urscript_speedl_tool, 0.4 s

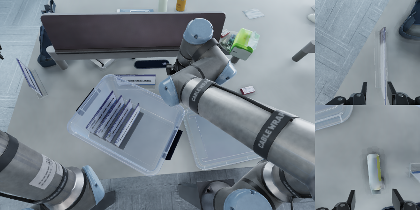R 127 617 429, -1 98 18, -100 -2 5, 56. L -633 536 443, -1 100 1, 82 0 57, 32. Camera 757, 4 91 42, 100 -4 0

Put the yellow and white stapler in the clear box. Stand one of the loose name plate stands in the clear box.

speedl(in_tool([0.001, 0.000, -0.002, 0.00, -0.01, 0.01]), a=5) # right
rq_move(91) # right
speedl(in_tool([-0.001, 0.000, -0.002, 0.00, -0.01, 0.00]), a=5) # left
rq_move(161) # left
